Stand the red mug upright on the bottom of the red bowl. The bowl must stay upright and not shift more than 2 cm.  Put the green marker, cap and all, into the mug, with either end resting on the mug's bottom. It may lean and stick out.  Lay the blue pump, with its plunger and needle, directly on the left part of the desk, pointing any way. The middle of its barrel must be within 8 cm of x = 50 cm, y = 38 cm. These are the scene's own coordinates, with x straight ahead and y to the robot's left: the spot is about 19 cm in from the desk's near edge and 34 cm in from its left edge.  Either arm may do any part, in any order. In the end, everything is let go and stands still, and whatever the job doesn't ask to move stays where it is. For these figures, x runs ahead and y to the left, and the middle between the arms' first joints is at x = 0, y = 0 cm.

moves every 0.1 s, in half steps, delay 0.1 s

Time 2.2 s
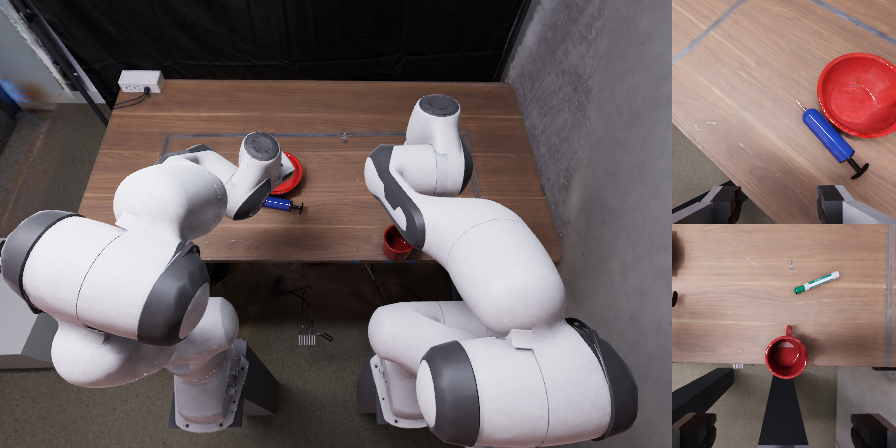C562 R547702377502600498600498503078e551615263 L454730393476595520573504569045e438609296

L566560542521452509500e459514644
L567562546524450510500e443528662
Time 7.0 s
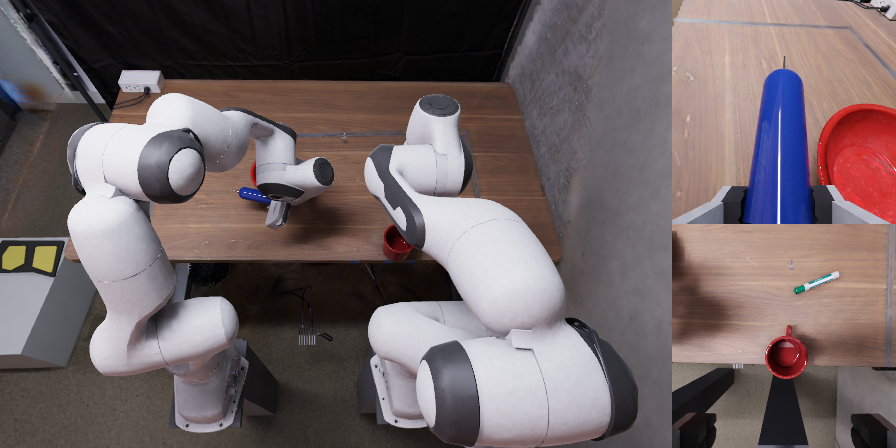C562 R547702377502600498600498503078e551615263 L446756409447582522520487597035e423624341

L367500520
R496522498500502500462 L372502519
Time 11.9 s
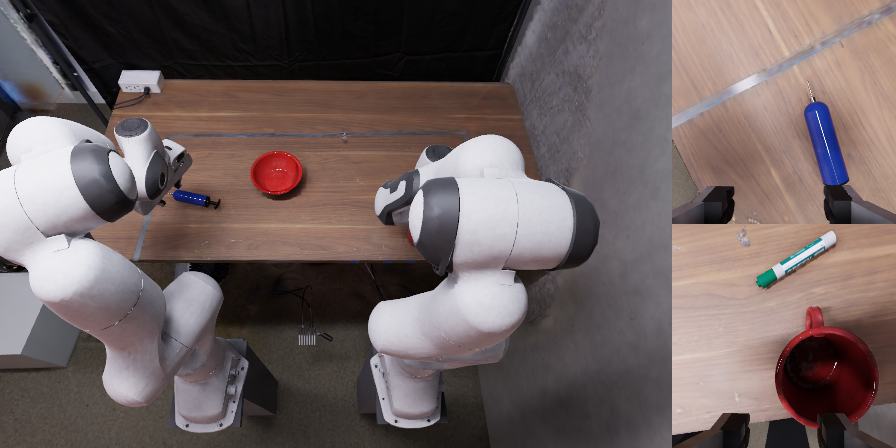C562 R559753388500600499599500485039e553612320 L388745403495600503548500588053e408614319

R502580516
R499552506503500500485
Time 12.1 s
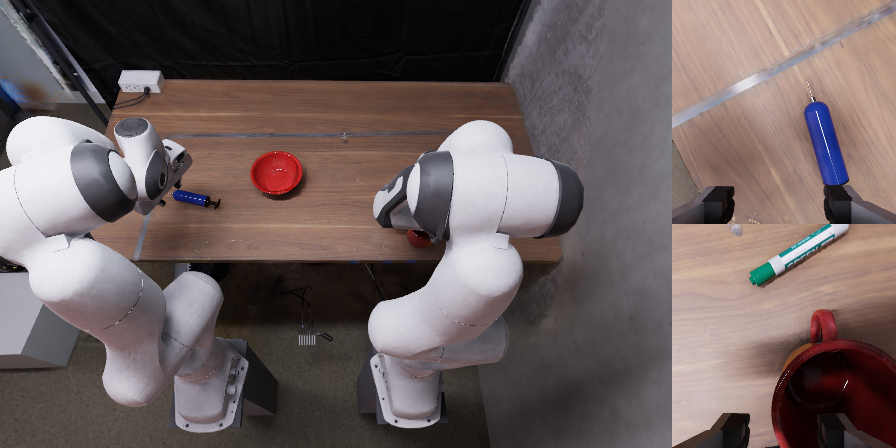C562 R559759389500600499599500485039e553614327 L388745403495600503548500588053e408614319

R500532503502500499485
R500510503500500500471
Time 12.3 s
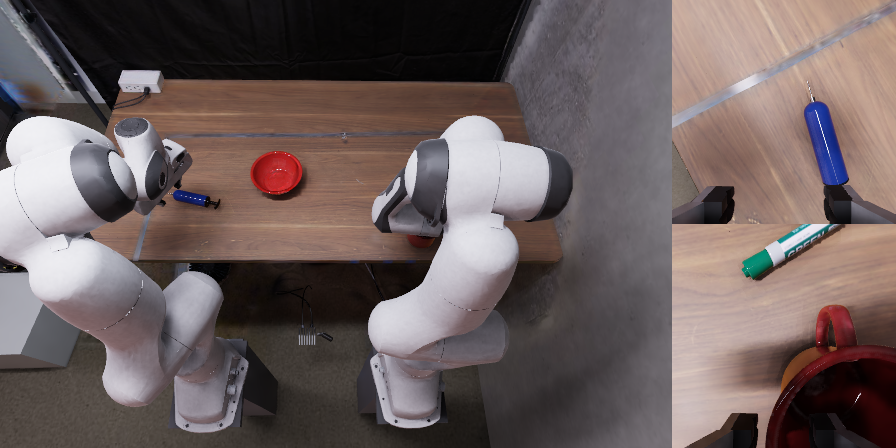C562 R559763389500600500599500485012e553617332 L388745403495600503548500588053e408614319

R501502502500500500485
R500498500500500500490
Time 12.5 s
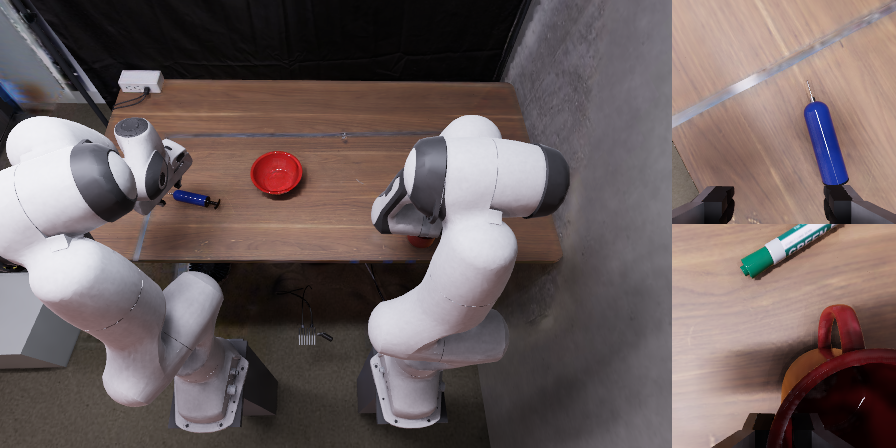C562 R559764389501600500599499485003e553617332 L388745403495600503548500588053e408614319

hold
hold
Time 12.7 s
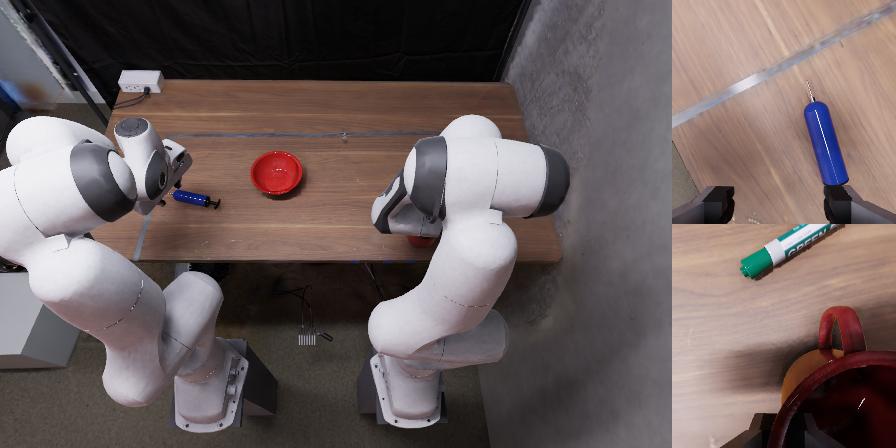C562 R559763389500600500599499485003e553617332 L389745403495600503548500588053e408614319

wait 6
R500476500
R500452500
R475416510
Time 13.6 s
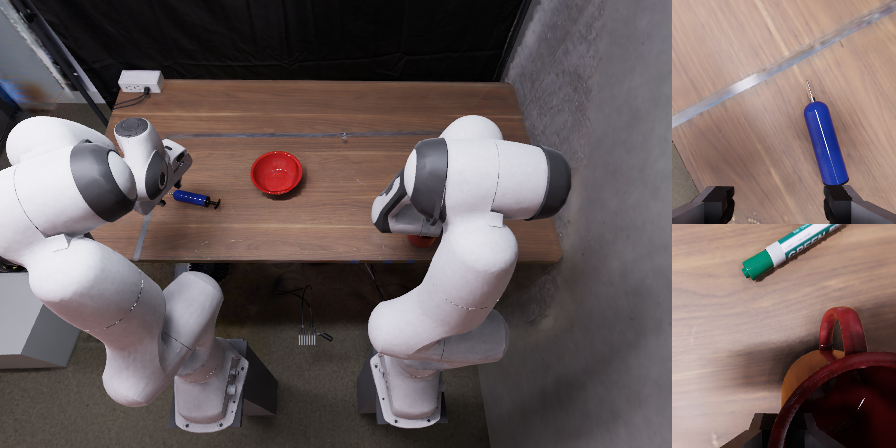C562 R559759390500600500599500485003e553615327 L389745403495600503548500588053e408614319

R449402518
R407422538
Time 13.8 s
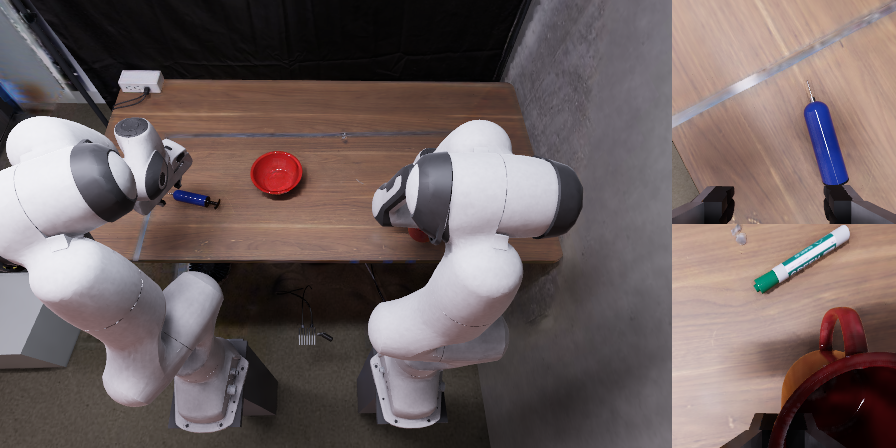C562 R555749391500600500599500485003e551611318 L389745403495600503548500588053e408614319

R387450548
R374484557
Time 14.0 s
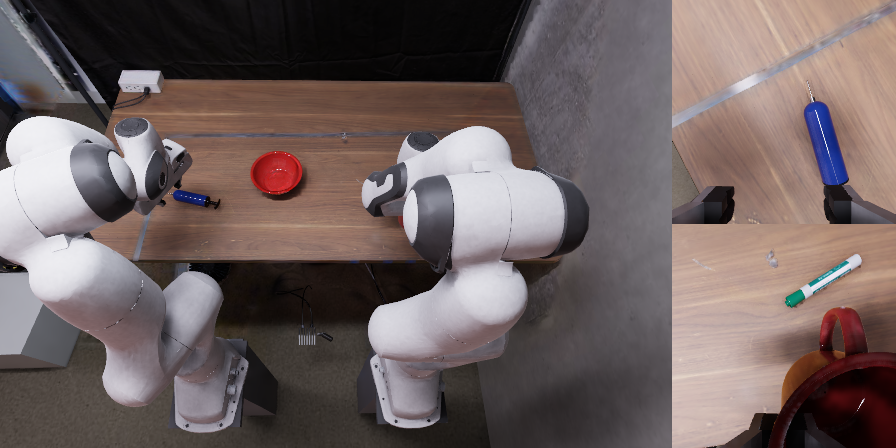C562 R543743396501600500599499486003e549610314 L389745403495600503548500588053e408614319

R375494559
R376500560
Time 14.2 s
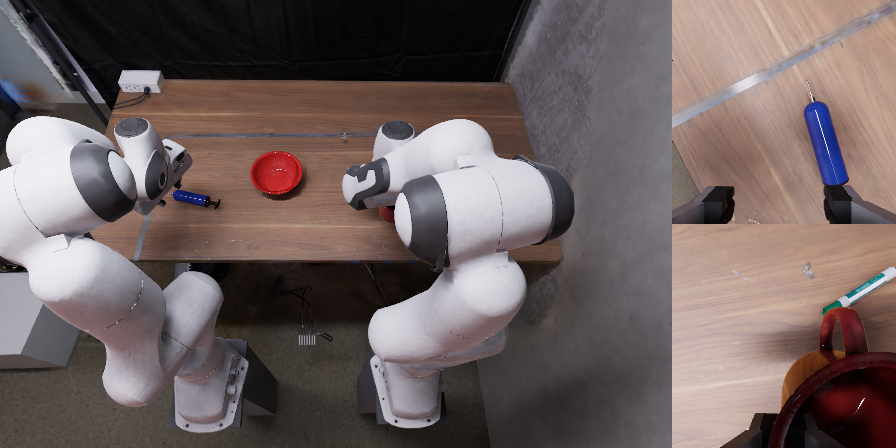C562 R530742402500600500599500486003e546612318 L389745403495600503548500588053e408614319

R376502560
R373504560
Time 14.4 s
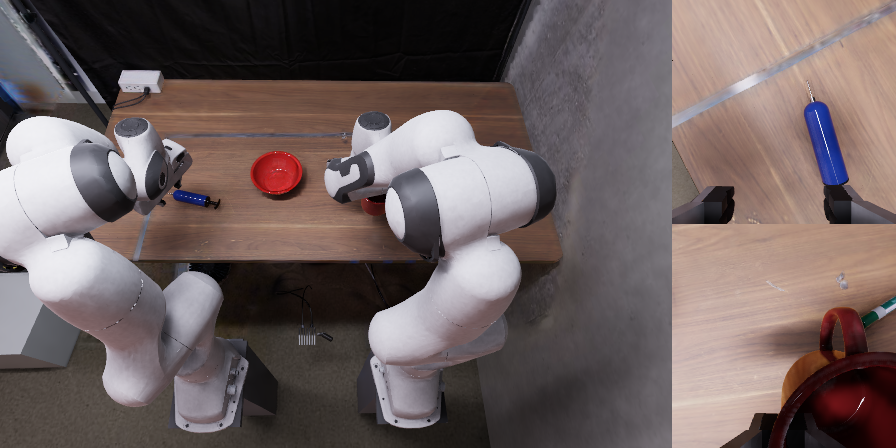C562 R516742407500600500599500486003e543614324 L389745403495600503548500588053e408614319

R376502560
R375502559
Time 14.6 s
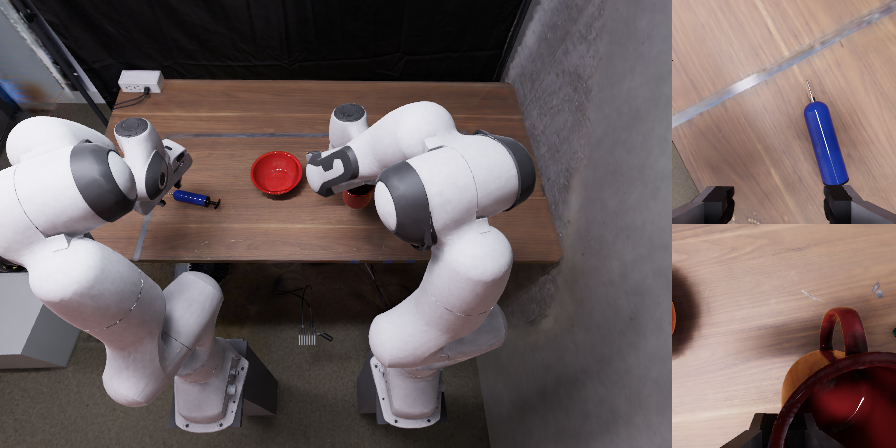C562 R503742413500600500599500486003e540617330 L389745403495600503548500588053e408614319

R373502560
R373502560
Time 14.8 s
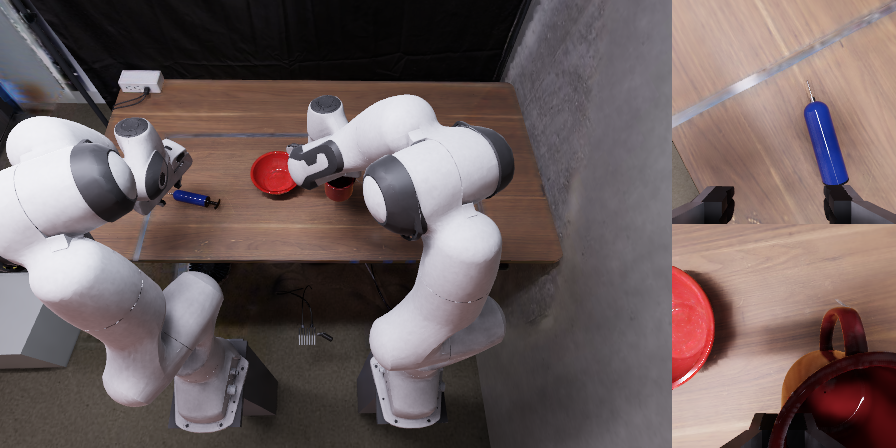C562 R490742419500600500599500486003e535621336 L389745403495600503548500588053e408614319

R375504561
R375504561
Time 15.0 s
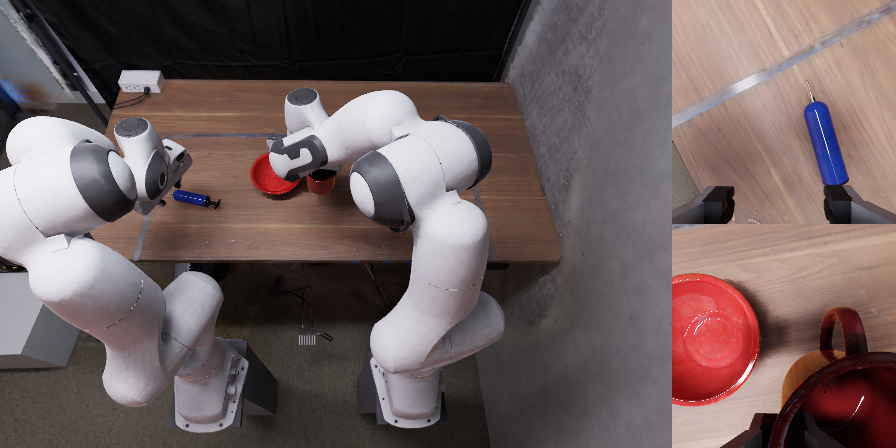C562 R477742425500600500599500486003e531626342 L389745403495600503548500588053e408614319

R373506560
R386508553
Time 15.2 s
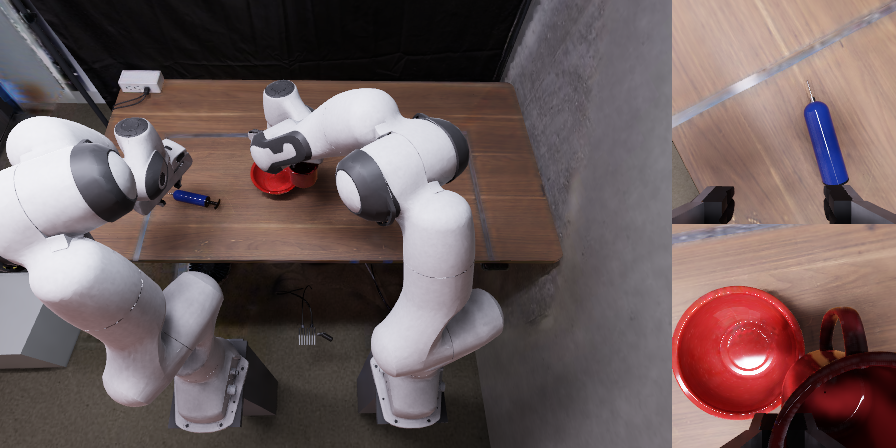C562 R464742430500600500599500486003e525632347 L389745403495600503548500588053e408614319

R401512547
R441518534
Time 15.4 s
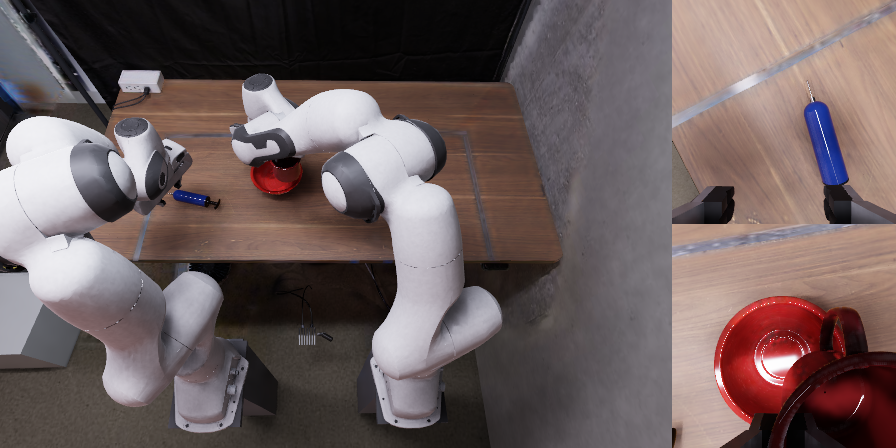C562 R453743435500600500599500485003e520638351 L389745403495600503548500588053e408614319

R463522524
R489516508
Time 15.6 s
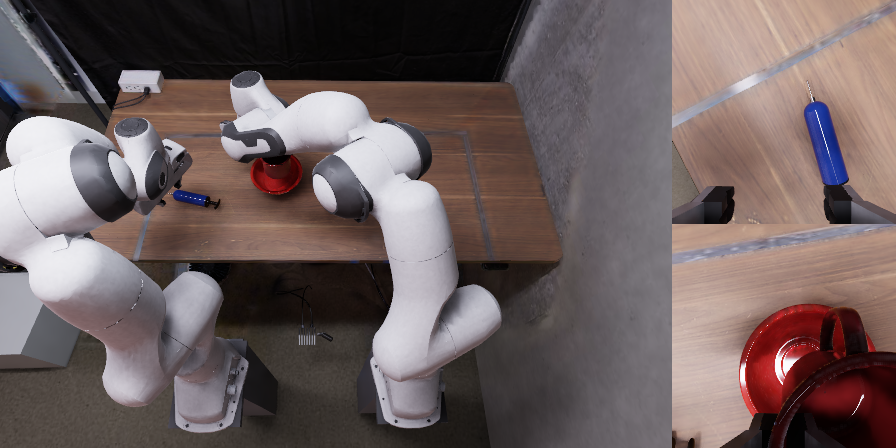C562 R449745437501600500599499485003e517642353 L389745403495600503548500588053e408614319

R495506503
hold
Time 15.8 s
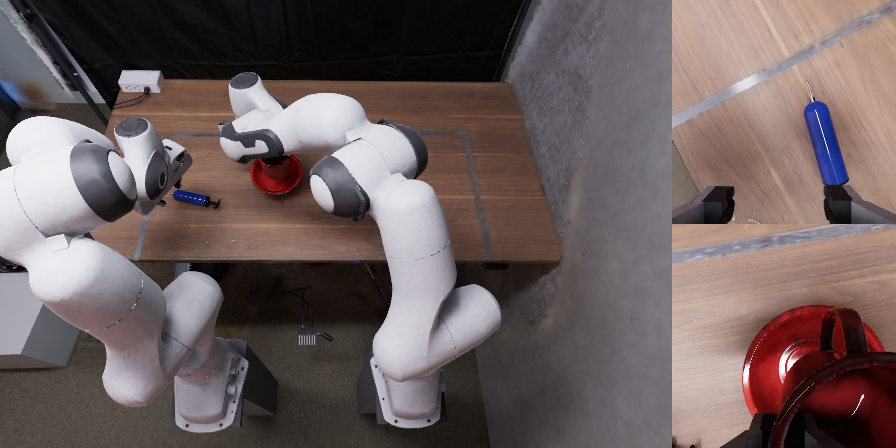C562 R449746438501600500599499485003e517643354 L389745403495600503548500588053e408614319

hold
hold
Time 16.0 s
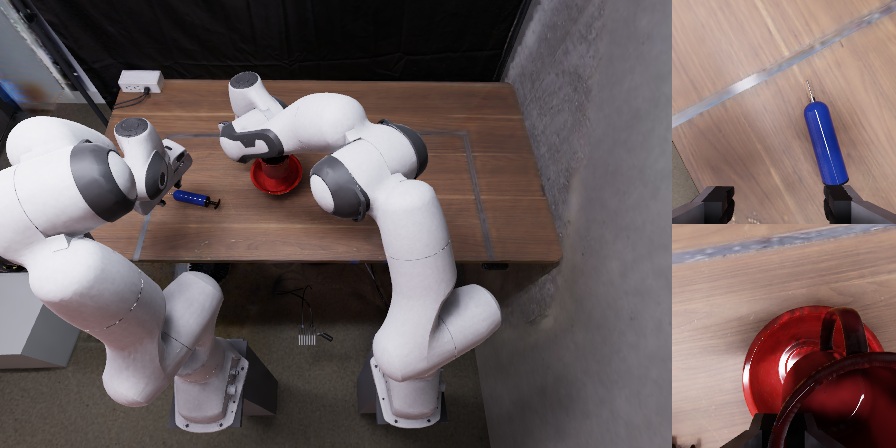C562 R449746438501600500599499485003e517644354 L389745403495600503548500588053e408614319

hold
R497526500
R496550501
R494568502
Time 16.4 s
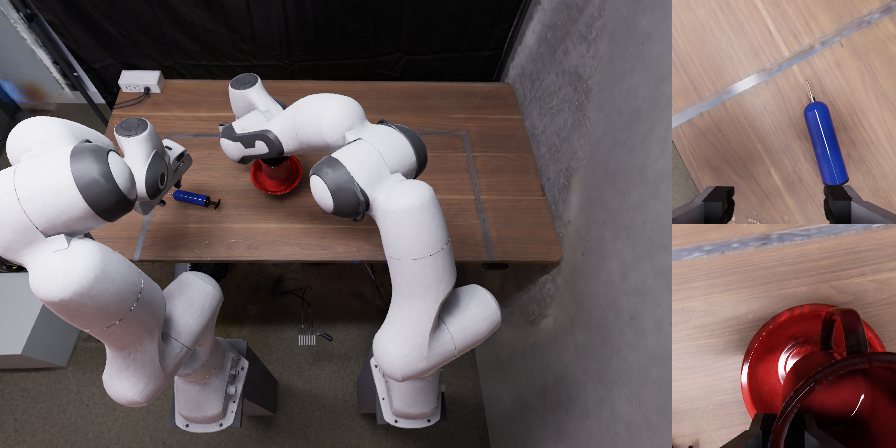C562 R449752437501600499599499485003e516647356 L389745403495600503548500588053e408614319

R496566505
R498540504
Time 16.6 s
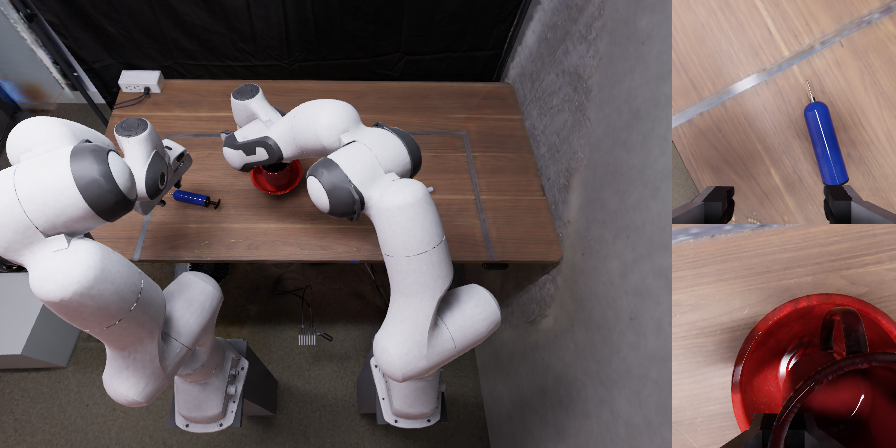C562 R448758437501600499599499486003e515649357 L389745403495600503548500588053e408614319

R500524503
R498516501
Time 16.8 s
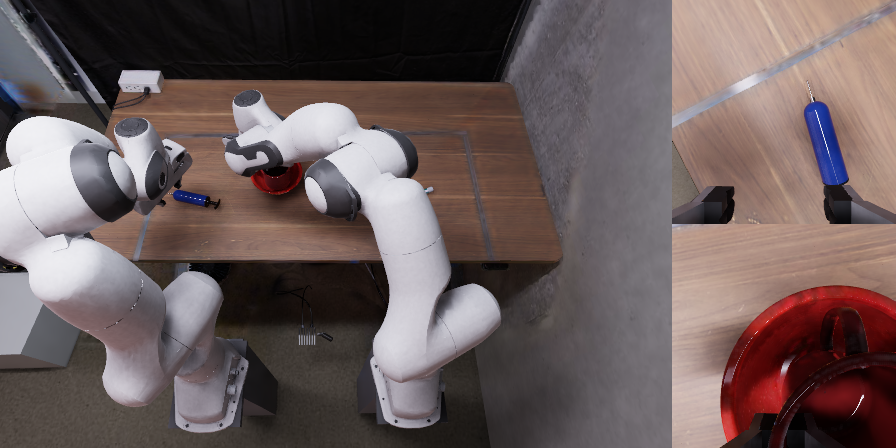C562 R448761437501600499599499485003e514651358 L389745403495600503548500588053e408614319

R498518501
R498514501
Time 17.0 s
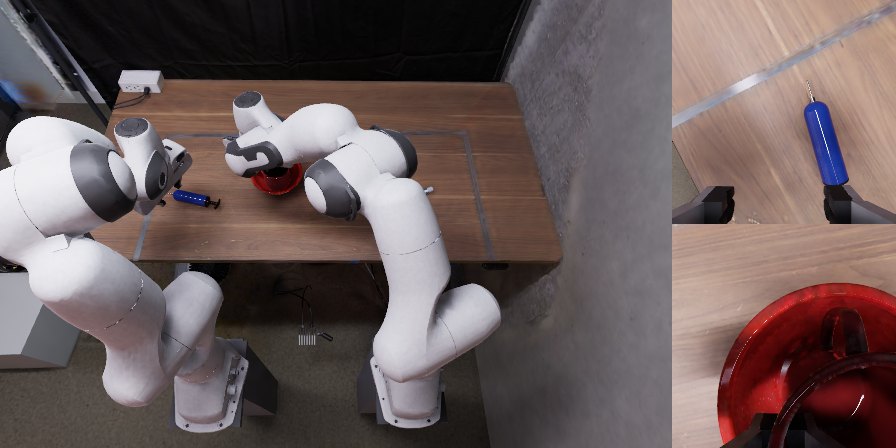C562 R448762437501600499599499486003e514652358 L389745403495600503548500588053e408614319

R500504503
hold
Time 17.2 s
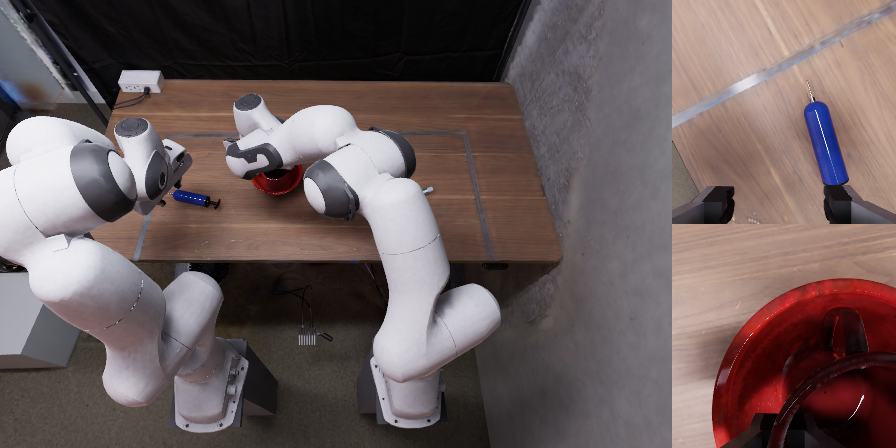C562 R448763437501600500599499485003e514652358 L389745403495600503548500588053e408614319

hold
R500498500500500500523
R500498500500500500523
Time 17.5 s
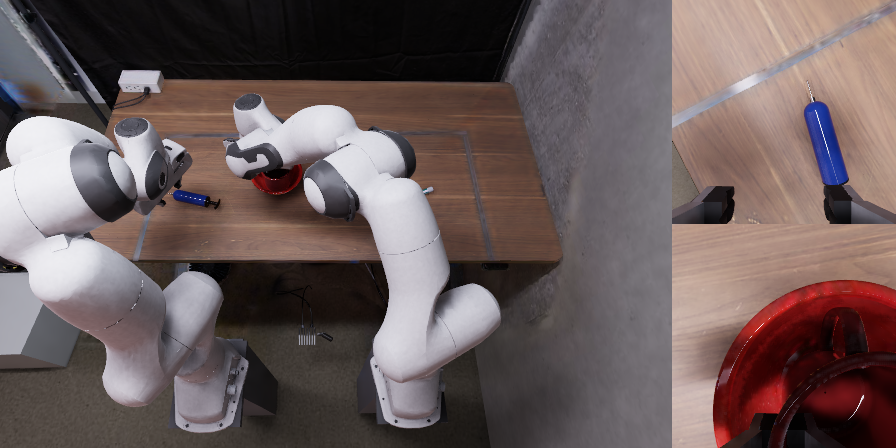C562 R448763437501600500599499485005e514652358 L389745403495600503548500588053e408614319

R500498500500500500520
hold
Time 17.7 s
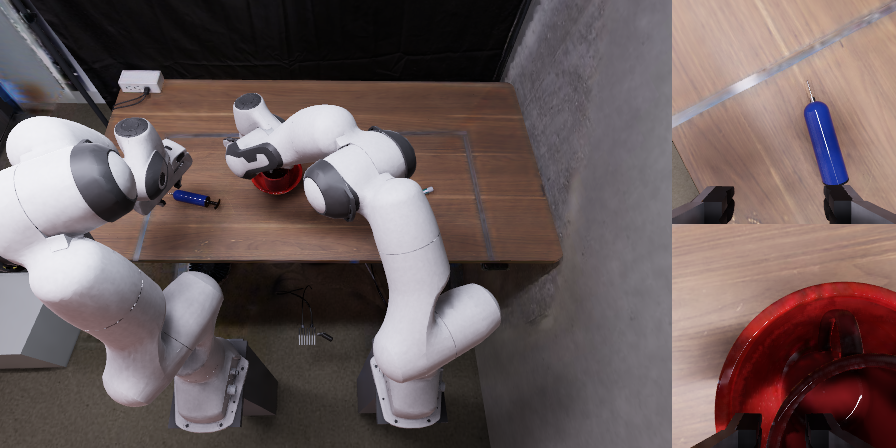C562 R448762438501600500599499485027e514652358 L389745403495600503548500588053e408614319

hold
hold
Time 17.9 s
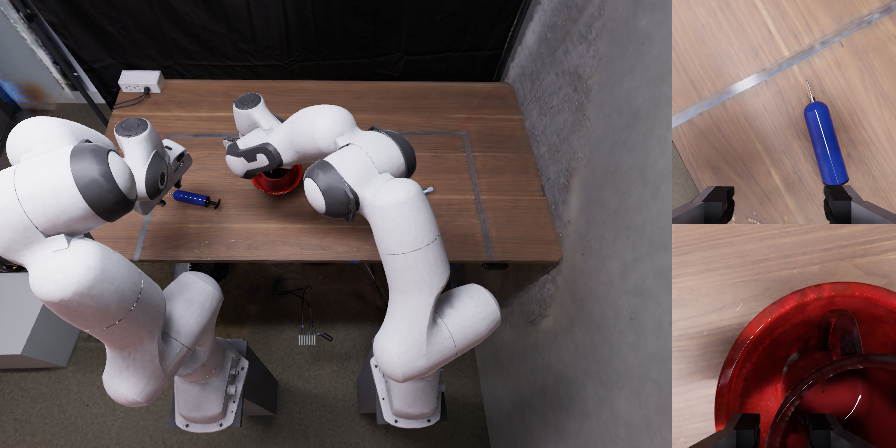C562 R448762437501600500599499485026e514652358 L389745403495600503548500588053e408614319

hold
hold
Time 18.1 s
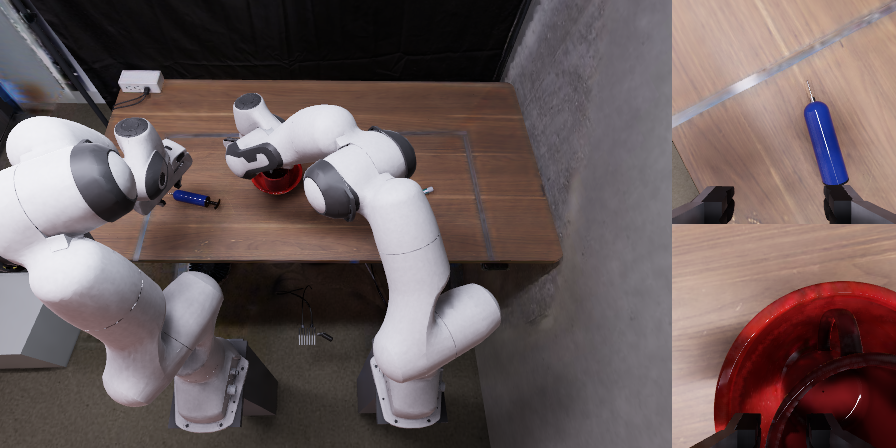C562 R448762438501600500599499485026e514652358 L389745403495600503548500588053e408614319

R500478500
R500456500
R539434492500502500518
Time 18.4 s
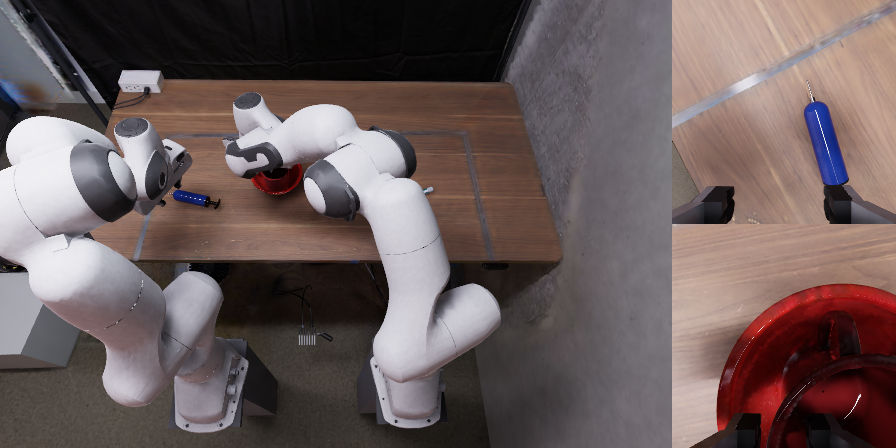C562 R448759438501600500599499485026e515649357 L389745403495600503548500588053e408614319

R576430483500504500518
R617452479503516498513
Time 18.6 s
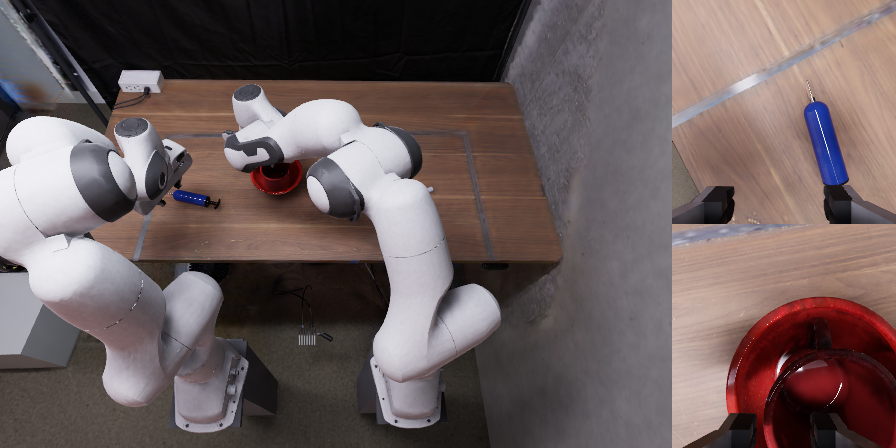C562 R455751437501600500599499484044e518643354 L389745403495600503548500588053e408614319

R626472477508526497500
R625494473508532494500
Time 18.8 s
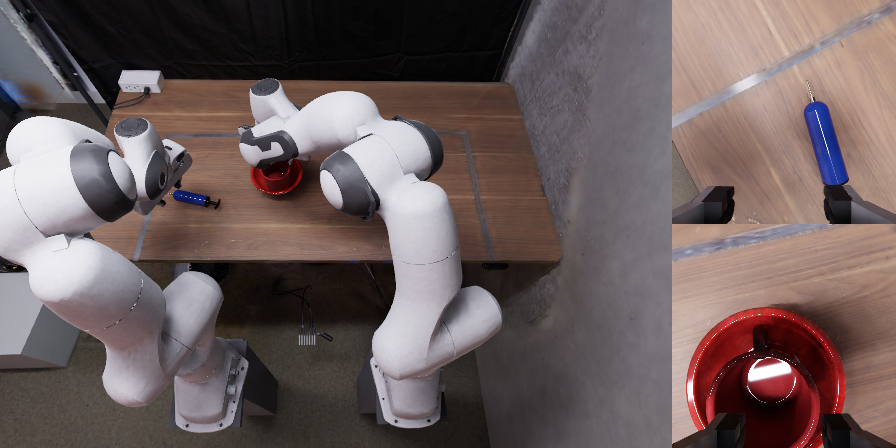C562 R469748435503600502597498474044e523635350 L389745403495600503548500588053e408614319

R627498472510536493500
R629496475511536492500
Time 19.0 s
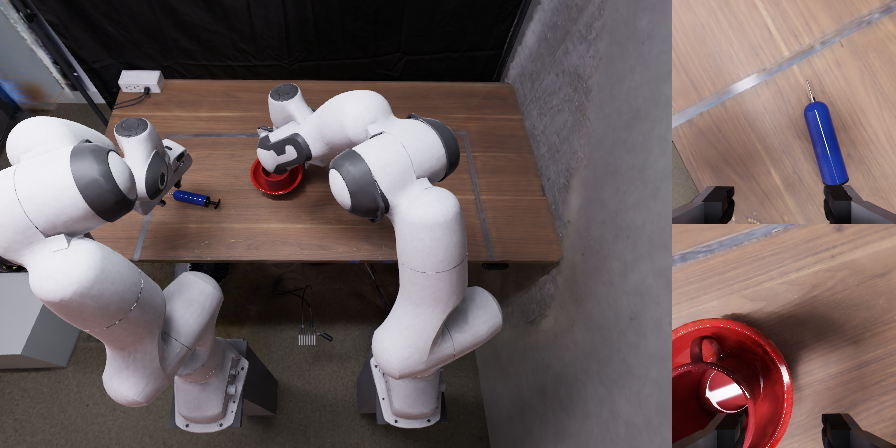C562 R482748432506600504592496461044e527630346 L389745403495600503548500588053e408614319

R629496475513536494500
R628498473510536493500
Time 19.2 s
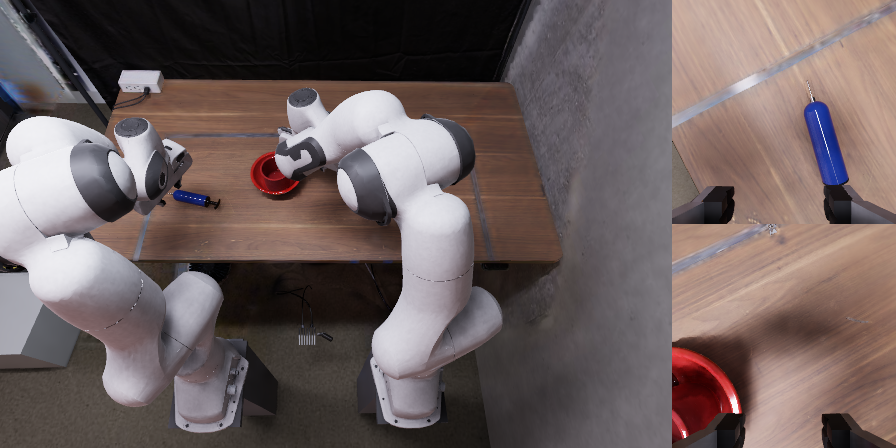C562 R496747430509599507585496448044e531626342 L389745403495600503548500588053e408614319

R628500476510536493500
R626498477510536493500
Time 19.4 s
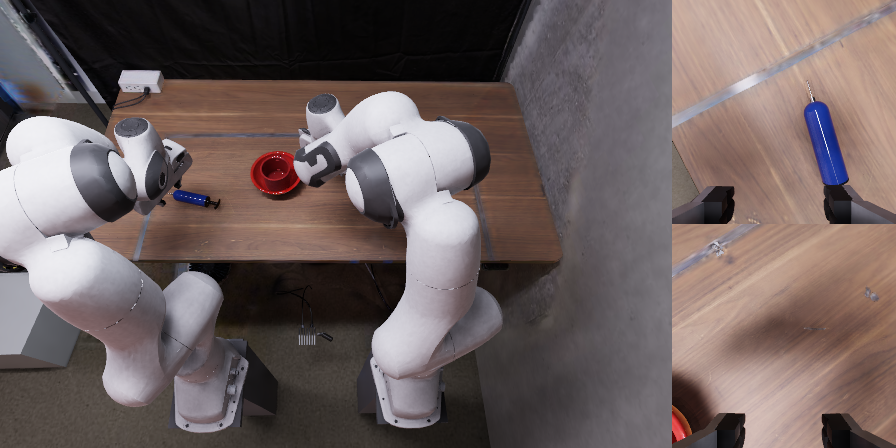C562 R509747428513599509577495437044e534623339 L389745403495600503548500588053e408614319

R626500475511536492500
R626500475511536492500
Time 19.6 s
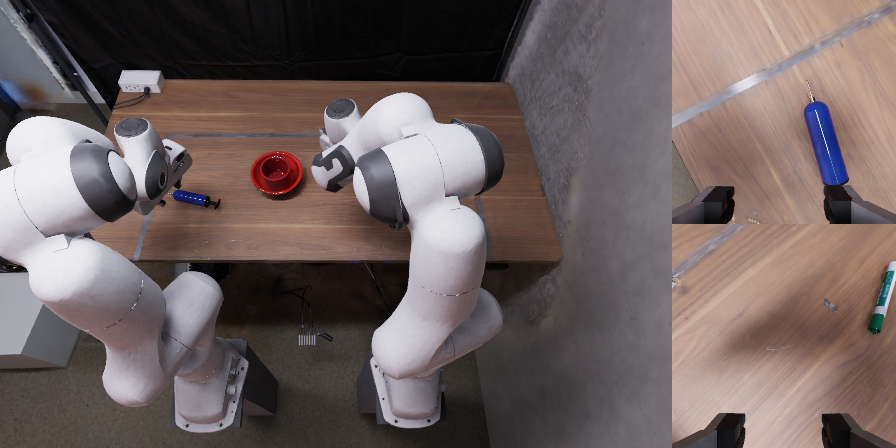C562 R523747426517598510567496426044e537620337 L389745403495600503548500588053e408614319

R626502477511536492500
R624510479510536493500
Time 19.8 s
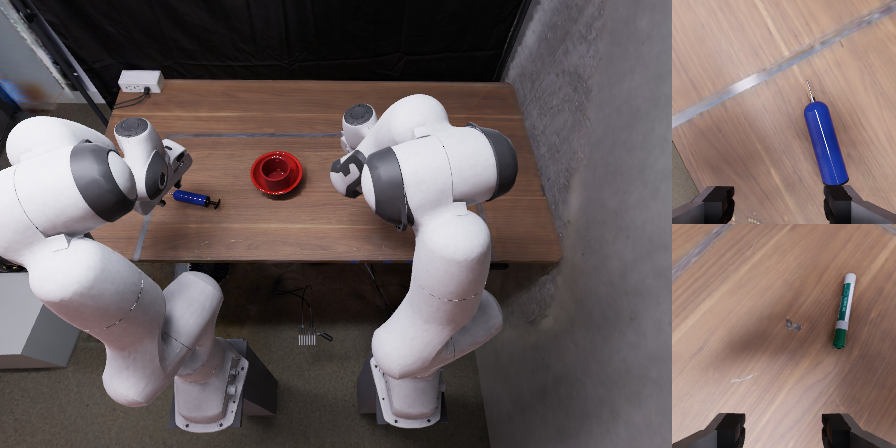C562 R536748423521597511556497417044e540619335 L389745403495600503548500588053e408614319

R624516479510534493500
R599532481507522495500
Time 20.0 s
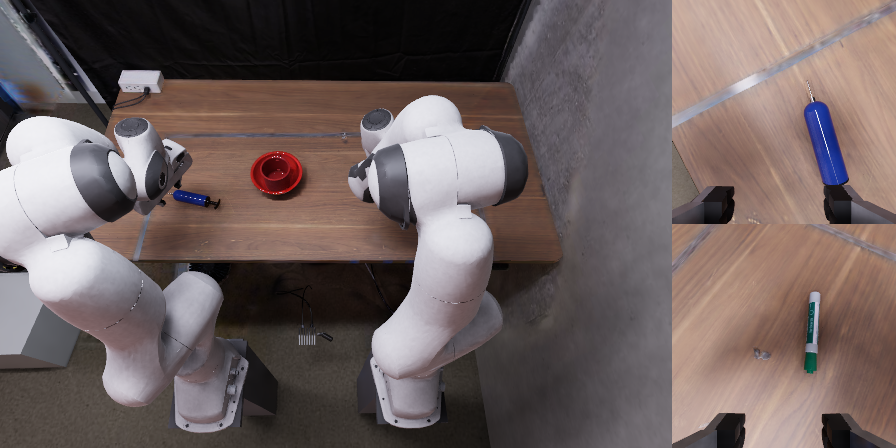C562 R552750420526596511543499410044e542619335 L389745403495600503548500588053e408614319

R578544486503510498500
R535550495
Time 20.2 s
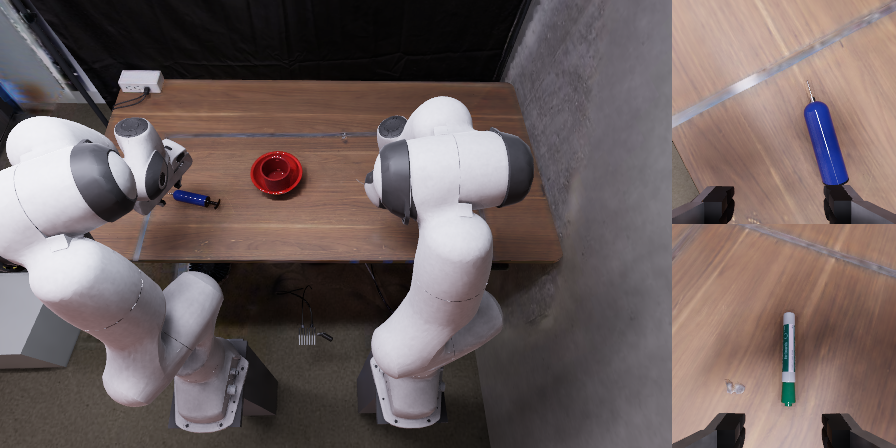C562 R558753419527596511541499409044e543620338 L389745403495600503548500588053e408614319

R512544499
R495522503
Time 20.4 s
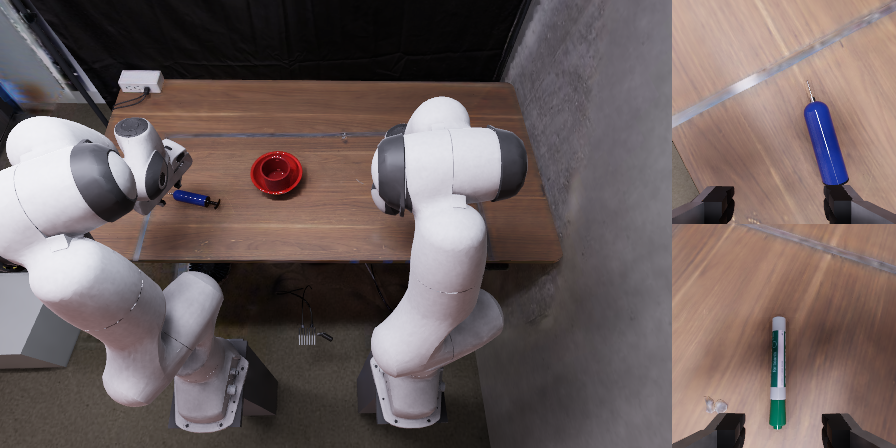C562 R560758419527596511541500409044e542622341 L389745403495600503548500588053e408614319

R498506504
R501496502
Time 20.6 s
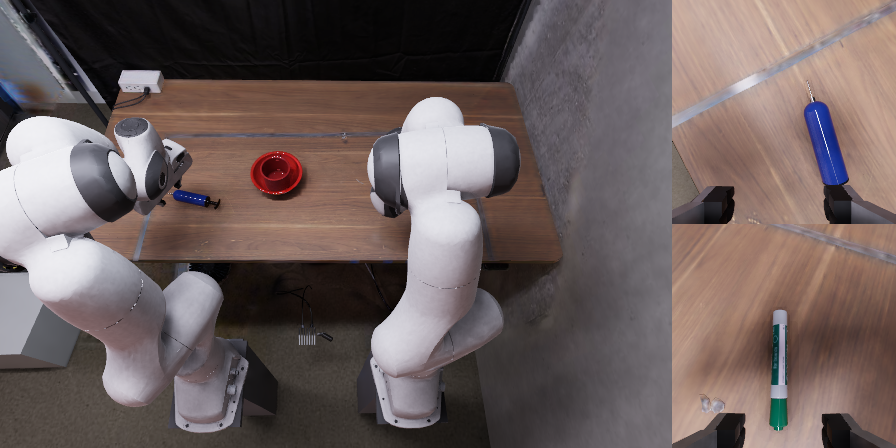C562 R559759419527596512541500409044e541623342 L389745403495600503548500588053e408614319

hold
hold
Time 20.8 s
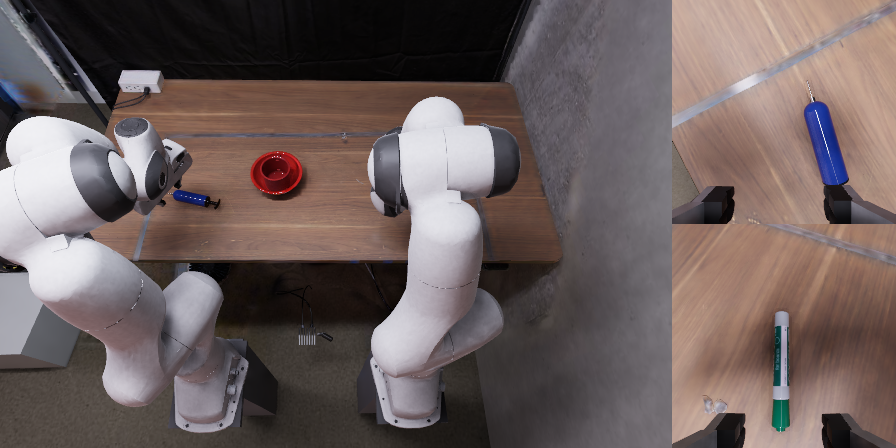C562 R559759419527596512541500409044e541623342 L389745403495600503548500588053e408614319

hold
hold
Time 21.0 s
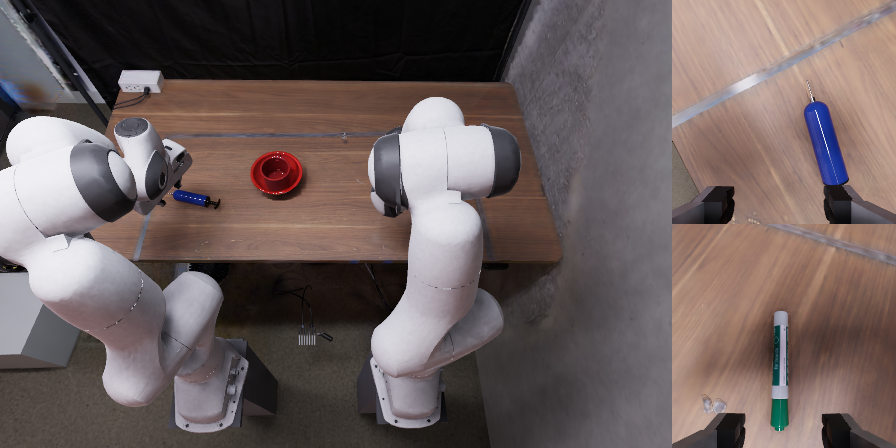C562 R559759419527596512541500409044e542623342 L389745403495600503548500588053e408614319

R509516506
R519532513
R523558518
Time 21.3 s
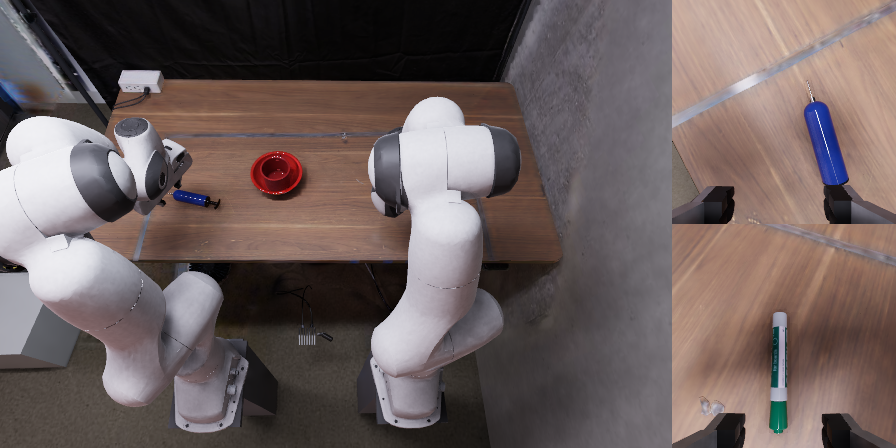C562 R561761420527596511541499409044e542625345 L389745403495600503548500588053e408614319

R517572517
R505562511
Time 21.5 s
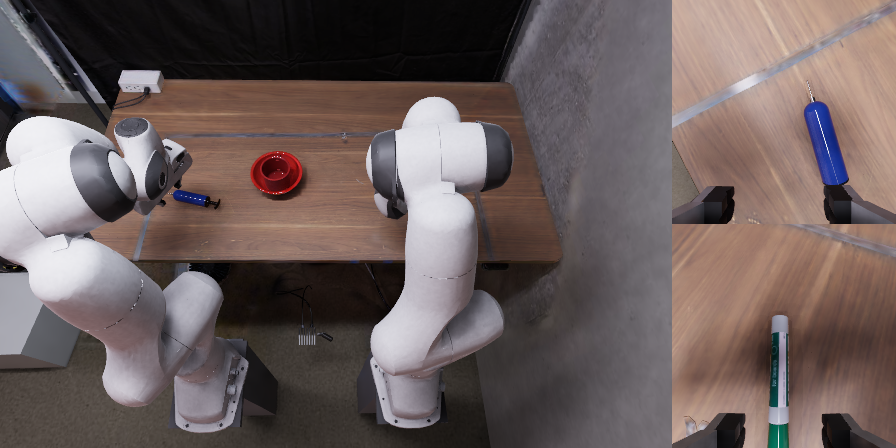C562 R564769421527596511541499409044e541630350 L389745403495600503548500588053e408614319

R500546507
R499526506502502499486
